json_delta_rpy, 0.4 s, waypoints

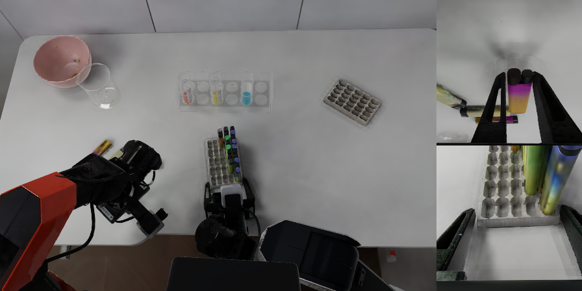R 277 10 14, 92 14 -36, 14 -99 -2, 78. L 230 238 29, 10 17 -98, -74 67 4, 22. Camera 8 -15 868, 40 5 -92, 3 -100 -4

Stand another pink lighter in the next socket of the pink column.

{"right": {"position": {"x": -0.1, "y": -0.2, "z": 0.2}, "grip": 0.69}, "left": {"position": {"x": 4.1, "y": -2.0, "z": 25.5}, "rotation": {"roll": -1.0, "pitch": -1.6, "yaw": 0.0}, "grip": 0.00}}
